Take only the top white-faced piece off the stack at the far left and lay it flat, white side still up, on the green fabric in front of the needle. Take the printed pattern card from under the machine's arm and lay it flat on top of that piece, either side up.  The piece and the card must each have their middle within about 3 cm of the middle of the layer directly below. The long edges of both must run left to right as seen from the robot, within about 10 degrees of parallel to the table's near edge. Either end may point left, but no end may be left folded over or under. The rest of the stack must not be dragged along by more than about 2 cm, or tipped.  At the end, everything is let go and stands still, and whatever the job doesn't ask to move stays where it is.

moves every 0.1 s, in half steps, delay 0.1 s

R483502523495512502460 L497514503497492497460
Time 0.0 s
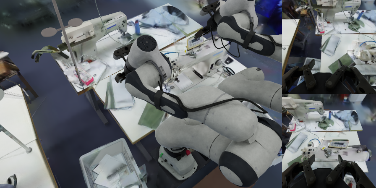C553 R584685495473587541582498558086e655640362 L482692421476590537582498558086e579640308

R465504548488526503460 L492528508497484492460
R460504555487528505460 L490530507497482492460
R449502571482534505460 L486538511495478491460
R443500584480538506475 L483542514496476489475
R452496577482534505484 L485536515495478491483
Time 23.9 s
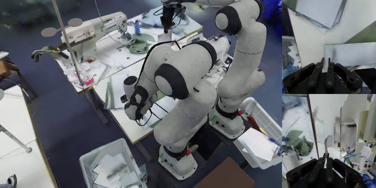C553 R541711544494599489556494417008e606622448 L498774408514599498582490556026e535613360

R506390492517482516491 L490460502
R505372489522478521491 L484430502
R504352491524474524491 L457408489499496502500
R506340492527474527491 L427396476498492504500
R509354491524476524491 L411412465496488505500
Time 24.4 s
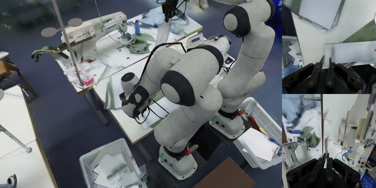C553 R540683544479598502566516426008e612617437 L494763408517599498581487557026e540613352

R508376492522478521491 L406436456494486504500
R505396494519480517491 L407458454491488505500
R502430495512484512491 L423478461489492504500
R502430496512484512491 L421486461490494502500
R500424496512484512491 L416488458488494501500
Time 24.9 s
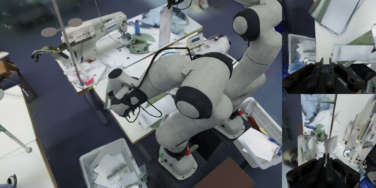C553 R541666543469595509570529435008e616614429 L482754403516599499576488563026e545613346

R500408496516482514491 L406488451487492501500
R501416498514484513491 L415496455487494501500
R500412489514482513491 L409500453487494501500
R499410482512478512491 L406502451485494500500
R500404476512476512491 L396502447483494499500
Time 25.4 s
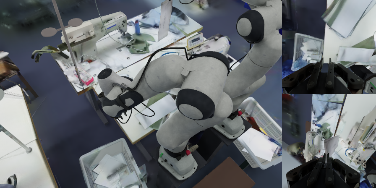C553 R540650542458590514573543447008e619613424 L470749397516599500571489569026e543613347

R502420477509480509491 L407506452483496499500
R502428457508476506491 L404506451483496499500
R500436441507472503491 L403506448484496497500
R500436426507468503491 L395502445482494496500
R500446436505474502491 L408506450484496497500
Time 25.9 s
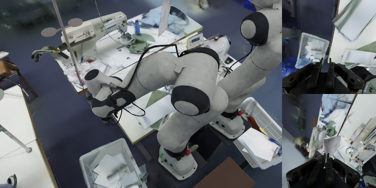C553 R540638534452586513578549461008e621613419 L458745391517599498567490574026e538613350

R502458426504474500491 L405506449483496499500
R501470415502474496491 L403508448481494498500
R497478403502470496491 L398506444481494498500
R497486413500474496491 L409508449484496497500
R499494410500474496491 L405508447484496497500
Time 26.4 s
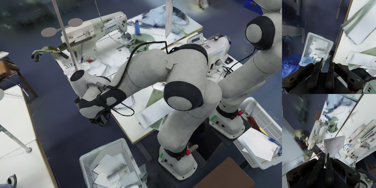C553 R540632520451587508583549474008e624613412 L445741385518598496563492578026e532613355

R501500404500474496491 L404508446482494496500
R502504393499472493491 L397506445482492496500
R503504409499478493491 L409510453484494497500
R503504405499478493491 L406510451485494495500
R504504403499476493491 L406512451485494495500
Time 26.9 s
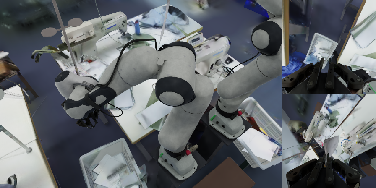C553 R539632506452588502587547484008e627613406 L434738379518598493559494581026e525615359

R503508394500474491491 L398508450486492496500
R503506409501478494491 L409512457489492495500
R504506408501478494491 L407514458489492495500
R506506404500476491491 L406514456487492494500
R507508396500474491491 L399512453487492494500
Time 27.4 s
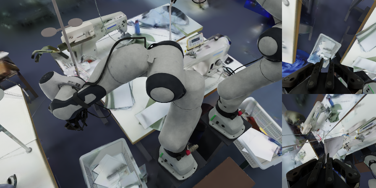C553 R539632491456590495590544496008e630614400 L422734372519598492554496584026e517617363

R506506413500478491491 L409516459487494494500
R507506411501478492491 L431524469489496495500
R508506407501476492491 L452530481491498496500
R508508398500474491491 L466534487491500496500
R509506412500478491491 L474532489493500497500
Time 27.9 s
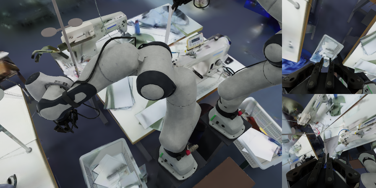C553 R538633473461591488591540511008e634616395 L414733369521597490551498586026e510620366

R509510410501478492491 L477530488493500497500
R510512408501476492491 L477528488493500497500
R512516400500474491491 L479528488493502497500
R511514415500478491491 L485528489495502498500
R515522417501478492491 L492524492
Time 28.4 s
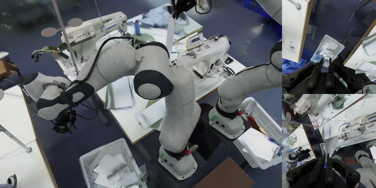C553 R538634458467593484591536522008e637617391 L411734368521597488551500586026e508621368

R516530415501476492491 L498516495
R519540408500474491491 L501506498
R519534423501478492491
R523548434501480492491 L502492501
R526562442501480492491 L502492501
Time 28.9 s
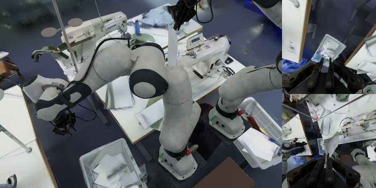C553 R539640445473594480588532534008e641619387 L410737367522597486551500586026e505623369

R532576444501478492491 L504494502
R527566455501482492491 L505496502
R528572471504486495491 L505496502
R528578486506490496491 L507496503
R528588495506490496491 L507496503
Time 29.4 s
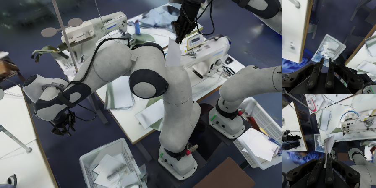C553 R543654438480595476585529544008e645622382 L410736367522597487551500586026e506622369

R528576497508492497491 L507498503
R530578502509492495491 L508500501
R531580505511492496491 L508502501
R533588508511492494491 L505502502
R531576509511492494491
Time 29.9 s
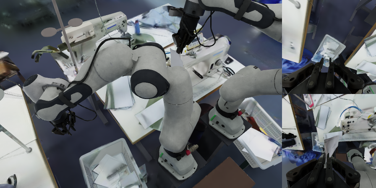C553 R546670438482595476584527547008e648625379 L411736367522597487551500586026e506622369

R533578510511492494491
R535580511511490494491
R536586512512490492491
R533572510511492494491
R531574509511492494491
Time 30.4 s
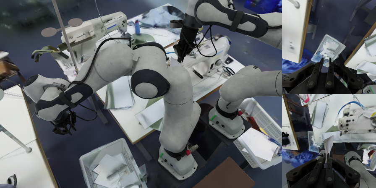C553 R550684439485596476583525550008e650626377 L411736368522597487551500586026e507622369

R533576510511490494491
R535584511514490493491
R531570509511490494491
R519572502511490494491
R506574496511490494491
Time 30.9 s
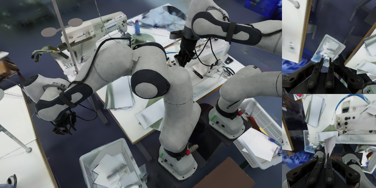C553 R553699440488597477582523553008e651627376 L411736368522597487551500586026e507622369

R497580492514490493491
R497558492511492494491
R476548480509494495491
R454538471505494498491
R432538461
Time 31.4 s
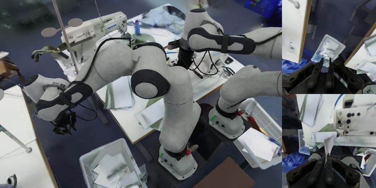C553 R551711438491598482580518557008e650627376 L411736368522597487551500586026e507622369

R437534465502498496491
R433540464501500494491
R429546462500502491491
R422552459500502491491
R431542463500500491491
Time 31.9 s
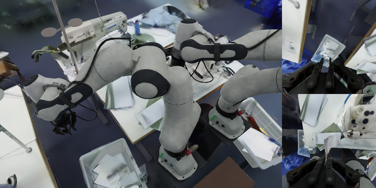C553 R541722432493599485580514558008e644623380 L411736368522597487551500586026e507622369

R428540459500500491491
R422540459499500493491
R414544453501500494491
R423536457499500493491
R422540454499500493491
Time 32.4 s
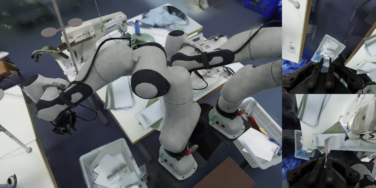C553 R532731427496599488580510559008e635619387 L411736368521597487551500586026e507622369

R417542454499500493491
R413548455500500491491
R424540464500500491491
R422542468500500489491
R419546470502500490491
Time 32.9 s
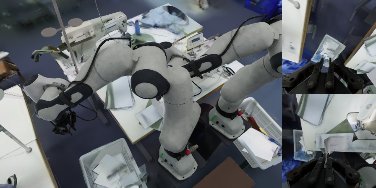C553 R522740420499599489581507558008e623615396 L411736368521597487551500586026e507622369

R413552465502500490491
R421542467501498494491
R419546462499498493491
R416548463499500493491
R409552459499500493491
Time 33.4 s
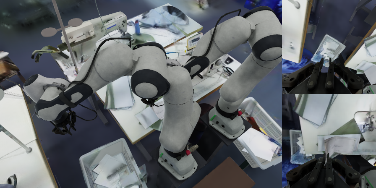C553 R513749416504600494581500559008e608615409 L411736368521597487551500586026e507622369

R417544461
R416550458496500494491
R416556458498500495491
R413564455502500495491
R428550461
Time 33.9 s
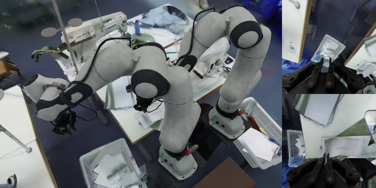C553 R502759410508600494581497559008e593620425 L411736368521597487551500586026e507622369

R436562467503500493491
R446566478506502492491
R452568485509502491491
R460556487507500490491
R478540499506500492491
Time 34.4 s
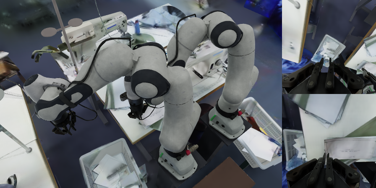C553 R496771405512599495581493559008e580628432 L411736368521597487551500586026e507622369

R491524511506500496491
R501512522508500497491
R505506524509500500491
R509506519507500499491
R512506518507498499491
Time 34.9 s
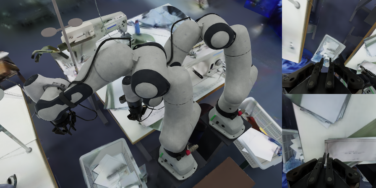C553 R497774407514599495581491558008e576631434 L411736368521597487551500586026e507622369

R513504519506498501491
R513504519506498501491
R513502521507498503491
R507500518507498503491
R503496517507496503491
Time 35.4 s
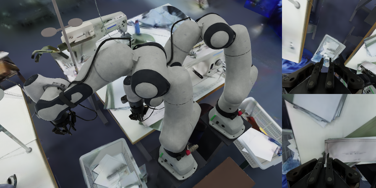C553 R499776408515599494581490558008e576631434 L411736367521597487551500586026e507622369

R500492515507496503491
R498492514507496503491
R496492514507496503491
R496492514507496503491
R497492512505498502491
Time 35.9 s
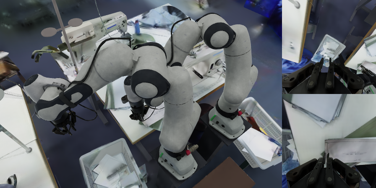C553 R499776409515599496580490559008e577631434 L411736367521597487551500586026e507622369

R499492508
R502496505
hold
hold
hold
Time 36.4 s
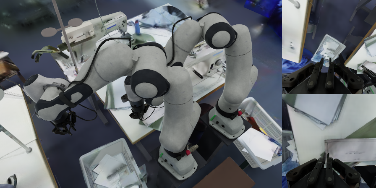C553 R499775410514599498580490559008e578630434 L411736367521597487551500586026e507622369

R500500496
R497500497
R497500497
R497500497
R497500497
R497500497
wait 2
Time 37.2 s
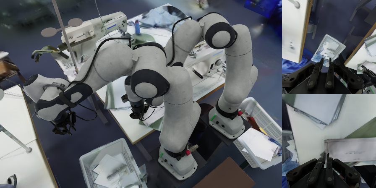C553 R500775410514599498580490559008e578630433 L411736367522597487551500586026e507622369

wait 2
R498498499500500500518
R498494499500500500518
R497466501500500500518
R496438505500500500506
R496402509
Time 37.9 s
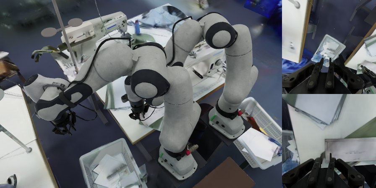C553 R499772410513599498581490558026e581628432 L411736367522597487551500586026e507622369

R497374512
R499356513
R500352511
R504392506
R505434502
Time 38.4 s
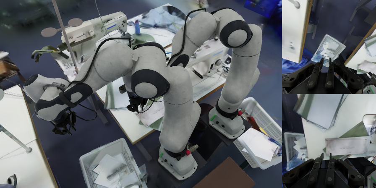C553 R497750413513599500582489557026e589621427 L411736367522597487551500586026e507622369

R506472496495496498500
R506494492493496497500
R506500492491496496500
R506500492493496497500
R503500493493496497500
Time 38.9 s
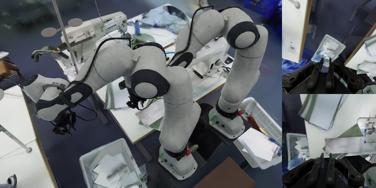C553 R498748412514599499581489557026e593619424 L411736367522597487551500586026e507622369

R500500496
hold
hold
R496498500
R496498500
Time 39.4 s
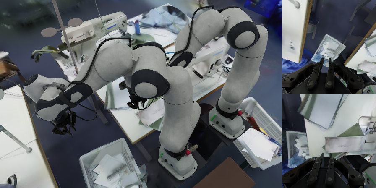C553 R498748412514599498580490558026e593620424 L411736367522597487551500586026e507622369

R496498500
R496498498
R496500498
hold
hold
hold
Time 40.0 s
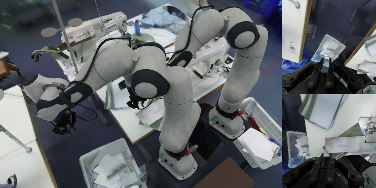C553 R498747412514599497581490558026e592620424 L411736367522597487551500586026e507622369

hold
hold
hold
hold
hold
hold
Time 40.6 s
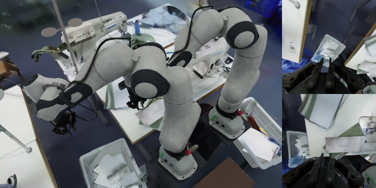C553 R498748412515599497580490559026e592620424 L411736367522597487551500586026e507622369

hold
hold
hold
hold
hold
